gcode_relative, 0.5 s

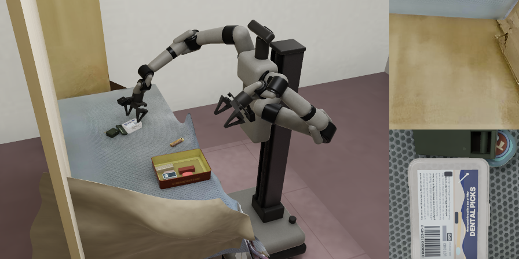R 518 -322 64, 31 14 -94, 41 -91 0, 86. L 279 261 358, 79 0 -62, -3 100 -4, 89. Camera 829 1504 1233, -28 -78 -56, -94 33 0

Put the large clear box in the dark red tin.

T1 G91 G1 X10.0 Y4.8 Z-29.9 A0.2 B-0.1 C-0.2 S46.5
T2 G91 G1 X0.0 Y0.0 Z0.0 A0.0 B0.0 C0.0 S89.3
